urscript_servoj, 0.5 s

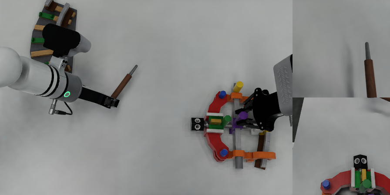R joints 38 73 43 64 -65 59 -90, 326 -196 98, -1 52 -86, 100 1 0, 18. L joints -46 -90 -41 -61 -95 44 189, 378 94 59, 13 -48 -87, -50 -79 37, 13. Camera 110 14 790, 35 0 -93, 0 -100 0
servoj([0.6548, 1.2803, 0.7468, 1.1084, -1.1382, 1.0315, -1.5646]) # right
rq_move(181) # right
servoj([-0.7993, -1.5764, -0.7197, -1.0669, -1.6501, 0.7720, 3.2945]) # left
rq_move(205) # left

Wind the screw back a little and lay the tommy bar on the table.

rq_move(255) # right
servoj([-0.8792, -1.5653, -0.6376, -1.0644, -1.5527, 0.8125, 3.4840]) # left
rq_move(255) # left
